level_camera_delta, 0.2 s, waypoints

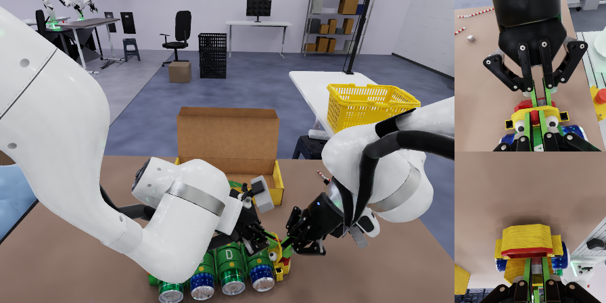R 147 521 386, -57 82 -8, 13 -1 -99, 16. L 108 502 394, 75 66 10, 13 0 -99, 14. Camera 595, 1 54 84, 100 -1 0

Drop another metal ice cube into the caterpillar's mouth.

R497502501501500500484 L500500500500500500486
